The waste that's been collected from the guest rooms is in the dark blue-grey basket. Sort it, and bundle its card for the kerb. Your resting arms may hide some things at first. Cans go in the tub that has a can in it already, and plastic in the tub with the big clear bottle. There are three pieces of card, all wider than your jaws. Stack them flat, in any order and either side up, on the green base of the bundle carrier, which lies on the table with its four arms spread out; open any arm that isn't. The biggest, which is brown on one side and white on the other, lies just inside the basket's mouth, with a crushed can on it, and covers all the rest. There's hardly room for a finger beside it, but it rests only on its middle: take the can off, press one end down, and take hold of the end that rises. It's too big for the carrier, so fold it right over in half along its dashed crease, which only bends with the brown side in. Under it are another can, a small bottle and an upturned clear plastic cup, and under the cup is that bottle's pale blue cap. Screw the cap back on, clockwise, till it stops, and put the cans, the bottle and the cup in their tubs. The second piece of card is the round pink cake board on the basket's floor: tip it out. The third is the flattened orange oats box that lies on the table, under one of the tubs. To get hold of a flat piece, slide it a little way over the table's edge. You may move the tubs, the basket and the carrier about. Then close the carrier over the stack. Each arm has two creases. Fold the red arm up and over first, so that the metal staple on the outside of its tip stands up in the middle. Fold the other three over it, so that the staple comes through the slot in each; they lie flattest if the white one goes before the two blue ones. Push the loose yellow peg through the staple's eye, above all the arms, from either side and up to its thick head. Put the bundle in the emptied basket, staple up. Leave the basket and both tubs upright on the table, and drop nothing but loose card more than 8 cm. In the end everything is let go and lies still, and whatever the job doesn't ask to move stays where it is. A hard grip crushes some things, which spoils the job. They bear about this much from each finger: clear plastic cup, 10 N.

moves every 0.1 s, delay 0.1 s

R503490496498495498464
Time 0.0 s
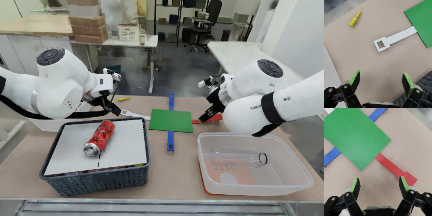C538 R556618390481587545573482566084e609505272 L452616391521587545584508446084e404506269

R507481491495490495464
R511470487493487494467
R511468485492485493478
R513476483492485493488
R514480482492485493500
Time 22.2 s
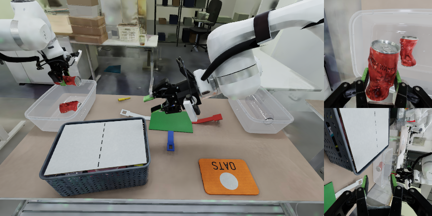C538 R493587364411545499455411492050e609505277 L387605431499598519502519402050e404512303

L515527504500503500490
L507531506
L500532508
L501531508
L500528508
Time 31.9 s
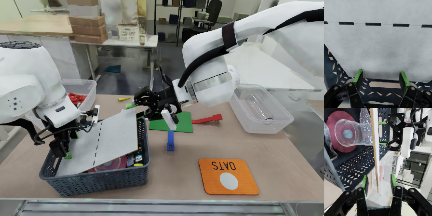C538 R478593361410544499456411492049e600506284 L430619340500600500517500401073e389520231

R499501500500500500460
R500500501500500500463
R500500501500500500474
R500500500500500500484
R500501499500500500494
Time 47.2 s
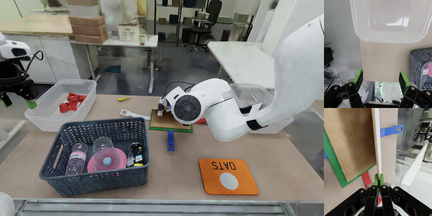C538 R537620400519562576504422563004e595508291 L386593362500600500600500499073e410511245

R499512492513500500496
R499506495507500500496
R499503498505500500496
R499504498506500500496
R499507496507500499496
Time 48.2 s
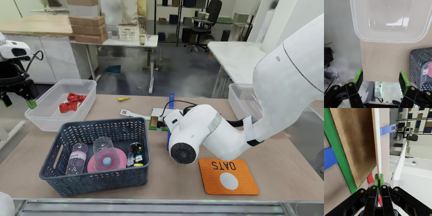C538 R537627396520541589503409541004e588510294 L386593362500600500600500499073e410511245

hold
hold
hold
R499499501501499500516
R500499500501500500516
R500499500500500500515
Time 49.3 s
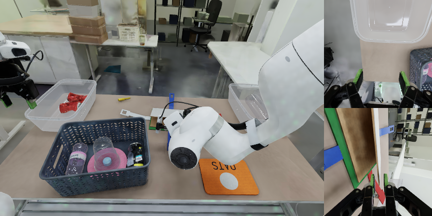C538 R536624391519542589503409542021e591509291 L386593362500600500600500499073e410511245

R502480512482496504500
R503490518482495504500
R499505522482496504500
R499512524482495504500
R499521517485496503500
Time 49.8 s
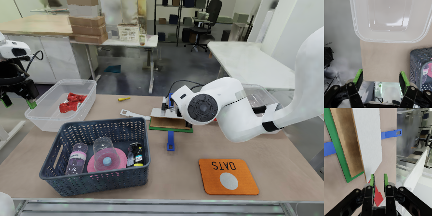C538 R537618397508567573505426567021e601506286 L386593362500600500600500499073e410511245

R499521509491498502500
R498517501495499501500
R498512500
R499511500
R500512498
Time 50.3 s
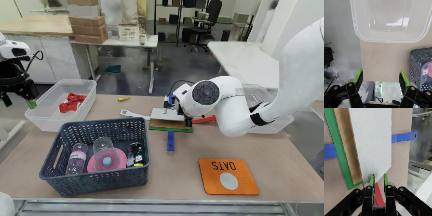C538 R537627400504576564505436576021e597508294 L386593362500600500600500499073e410511245

R499509498
R499506499
R499507499
R499508499
R498508499
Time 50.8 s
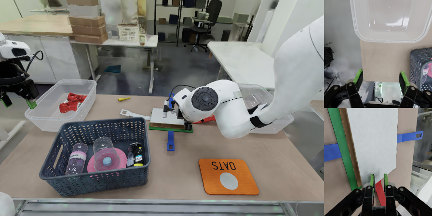C538 R537631399504577564505436576021e596509296 L386593362500600500600500499073e410511245

R498505499
R498502500
hold
hold
R499503500
R499506500
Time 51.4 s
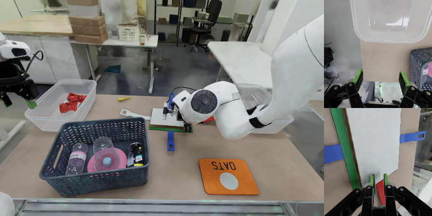C538 R537633399504576564505436576021e595509297 L386593362500600500600500499073e410511245

R499505500
R499505501
R499506501
R499506500
R500500500
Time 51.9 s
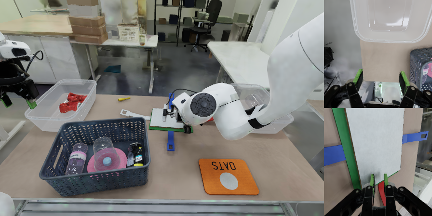C538 R537635399504576565505435576020e594510298 L386593362500600500600500499073e410511245

R500500500
hold
hold
R500486497500500500540
R500471495500500500540
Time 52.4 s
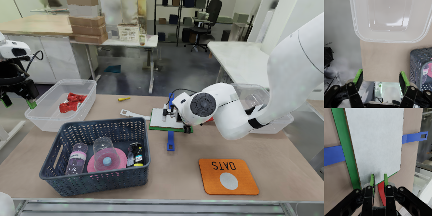C538 R537634399504576565505435576022e595509297 L386593362500600500600500499073e410511245

R493458490499499500540
R487459485497499499531
R478472485494499499522
R475483487493499499512
R473490489493498499500
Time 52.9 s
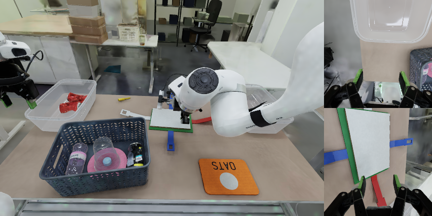C538 R530616394502579561504439579063e601506287 L386593362500600500600500499073e410511245

R473489490494498499500
R472489489494499499500
R472488489493499499500
R472489489493498499500
R472488489493498499500
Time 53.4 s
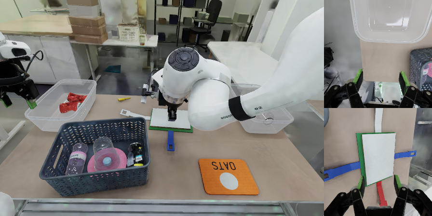C538 R515610388501586552500448586064e598506287 L386593362500600500600500499073e410511245

R472489489493498499500
R471488489493498499500
R472488489494498499500
R473489489494498499500
R472490487493498499500
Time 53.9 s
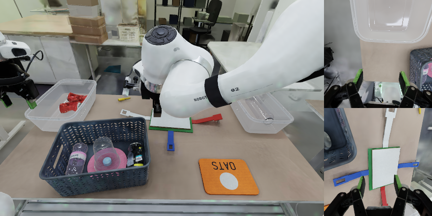C538 R500603382500591542496458591064e592508289 L386593362500600500600500499073e410511245

R472490487493499499500
R472491485493498499500
R472493483493498499500
R474495481493498499500
R475496480493498499500
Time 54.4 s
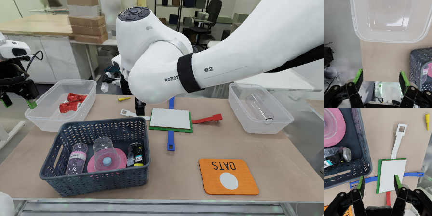C538 R485599374499595530493470595064e586510292 L386593362500600500600500499073e410511245

R476498478493498499500
R477500478493498499500
R477502476493498499500
R479503475493498499500
R480503474493498499500
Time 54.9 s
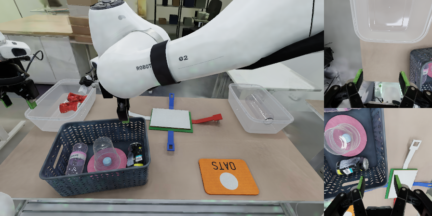C538 R473599362499598518489482598064e579514295 L386593362500600500600500499073e410511245

R480503475494498499500
R479504475494498499500
R480504475494498500500
R488502485496499500500
R491501488496500499500
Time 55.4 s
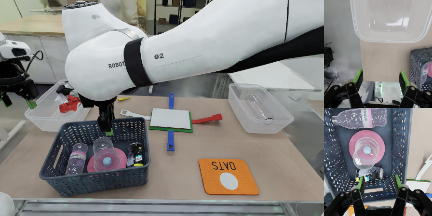C538 R463601349499600508485492598064e572517296 L386593362500600500600500499073e410511245

R490501486496499499500
R487502484496499500500
R492502490
R496504495498500499500
R497507495
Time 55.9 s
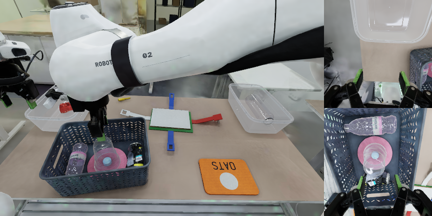C538 R458602343500600503484497599064e570519297 L386593362500600500600500499073e410511245

R496508495
R497506496499500500500
R497505496
R497507496
R497507496499499500500
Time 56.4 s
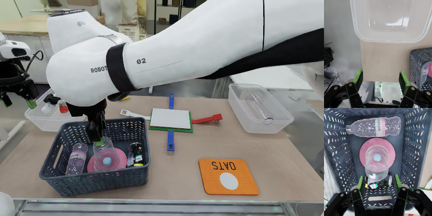C538 R457605341500600501483499599064e568520298 L386593362500600500600500499073e410511245

R499504498
hold
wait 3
R500503499
R499506499
R499507499
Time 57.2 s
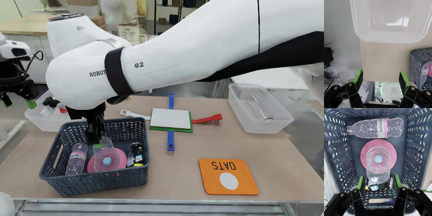C538 R456607341501600500483500598064e567521298 L386593362500600500600500499073e410511245

R499507499
R500507499
R500507500
R500507500
R500507501
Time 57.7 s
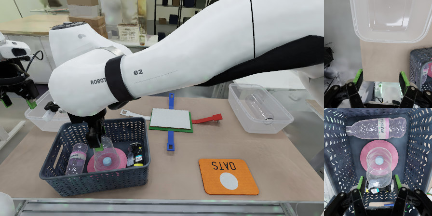C538 R456610340500600500482500598064e567521299 L386593362500600500600500499073e410511245

R500507501
R499508501
R499508501
R500507501
R500507500
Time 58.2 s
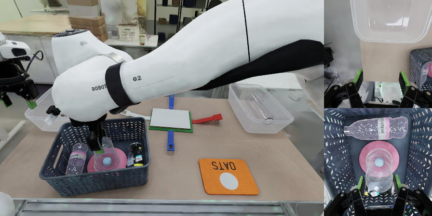C538 R456614340500600500482500598064e566522299 L386593362500600500600500499073e410511245

R500507501
R500507501
R500507501
R500507501
R500507501
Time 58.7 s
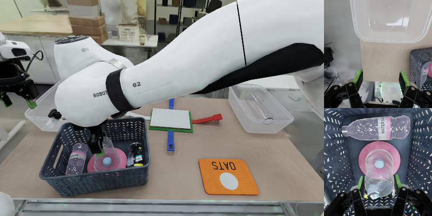C538 R456617340500600500482500598064e566522299 L386593362500600500600500499073e410511245

R500505501
hold
hold
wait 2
R500503501
R500503500
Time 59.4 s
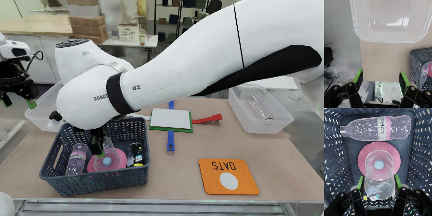C538 R456618340500600500483500598064e566522299 L386593362500600500600500499073e410511245

R500504500
R500500500
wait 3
R500484500
R500468500
R501448499
R501443498
R500443499
R500445499
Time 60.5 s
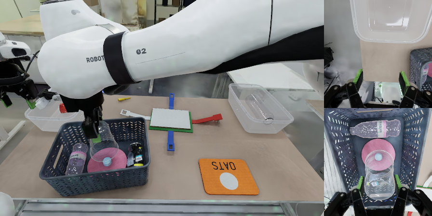C538 R456597341500600501483499599064e568520297 L386593362500600500600500499073e410511245

R507451501499502500500
R514456503499504500500
R524474507499506500500
R529488509499508500500
R532501509499509500500
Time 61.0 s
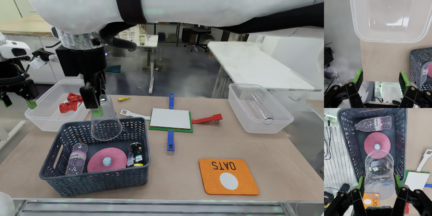C538 R463575343501600501491499600064e573517296 L386593362500600500600500499073e410511245

R532502509500509501500
R532501508500509501500
R532501509500508501500
R531501509499508500500
R531502509499509500500
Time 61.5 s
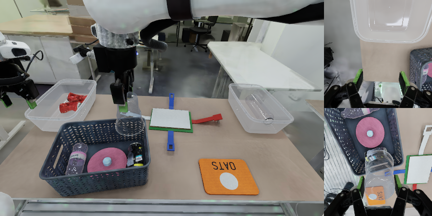C538 R481576349501600501508499600064e585510290 L386593362500600500600500499073e410511245

R532501509500509501500
R532501508500509501500
R532501508500509501500
R531501509499509501500
R531501510499509501500
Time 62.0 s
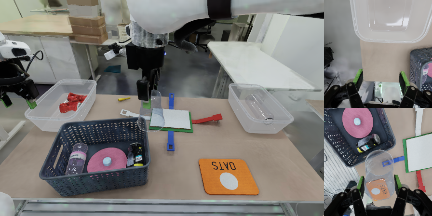C538 R498576355501600500525499597064e595507285 L386593362500600500600500499073e410511245

R531501509500508501500
R530501508500508500500
R531501508500509500500
R532500510500509501500
R532501510500509501500
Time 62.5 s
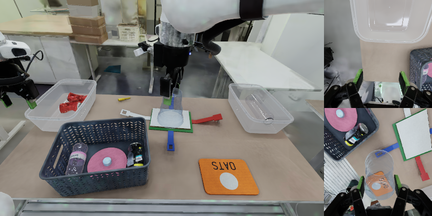C538 R515577361501600500542499591064e603505280 L386593362500600500600500499073e410511245

R531502509500509501500
R530501509500509500500
R531500509500509500500
R532500509500508500500
R532501509500508501500
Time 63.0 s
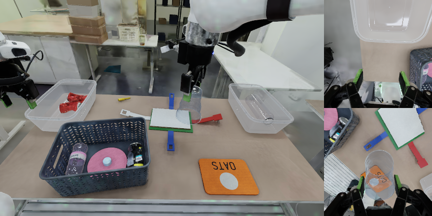C538 R532577366501600500557499582064e609505275 L386593362500600500600500499073e410511245

R532501510500509501500
R531501510500509500500
R531501510500509500500
R531501509500509500500
R532500510500508500500
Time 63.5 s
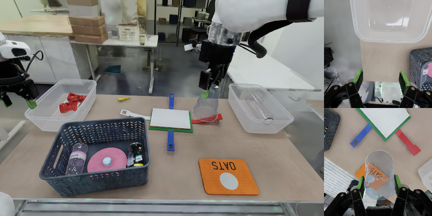C538 R549578372500600500570500571064e613505271 L386593362500600500600500499073e410511245

R531500510500508500500
R531501510500509500500
R532501509500509500500
R532500509501509500500
R531500510501509500500
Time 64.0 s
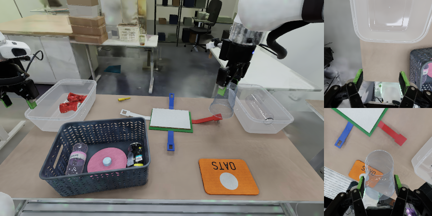C538 R566578378501600500582500558064e616505269 L386593362500600500600500499073e410511245

R531501510500508501500
R531501510500508501500
R531501510500509500500
R530501510500509500500
R530501511500508500500
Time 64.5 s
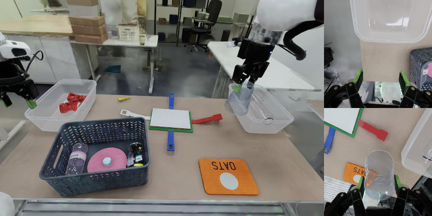C538 R583579384500600500590500543064e617505269 L386593362500600500600500499073e410511245

R531500512500509500500
R531500512500509500500
R530500511500508500500
R531500512500509500500
R531500512500509500500
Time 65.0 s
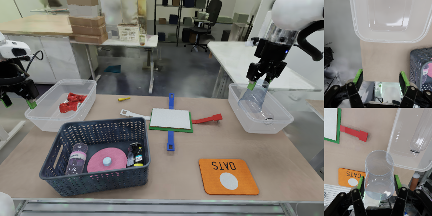C538 R600579389500600500596500527064e617505271 L386593362500600500600500499073e410511245

R531501512500509500500
R531501512500509500500
R530500512500508500500
R517499507500504500500
R513504506500504500500
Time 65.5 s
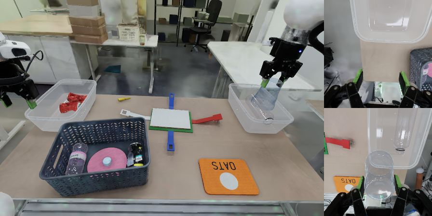C538 R617580395501600500599499511064e617505275 L386593362500600500600500499073e410511245

R513508505500505500500
R518510507500504500500
R509511504
R499510501
R498511500
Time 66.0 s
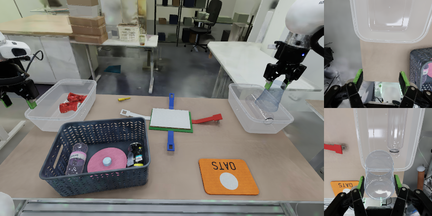C538 R623584397501600500600499505064e617505278 L386593362500600500600500499073e410511245

R499509501
R500507501
R500507501
R500507501
R500507501
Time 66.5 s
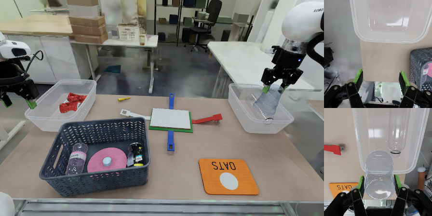C538 R622588397501600500600499505064e617505278 L386593362500600500600500499073e410511245

R500504501
hold
hold
hold
R499502501500501501500
R499505501
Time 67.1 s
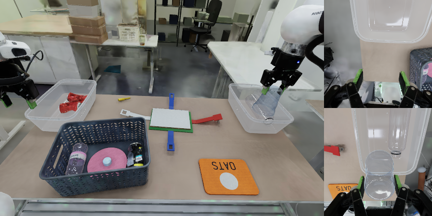C538 R622590397501600500600499505064e617505278 L386593362500600500600500499073e410511245

R499507501
R499508501
R499507501500501500500
R499506502
R499507502
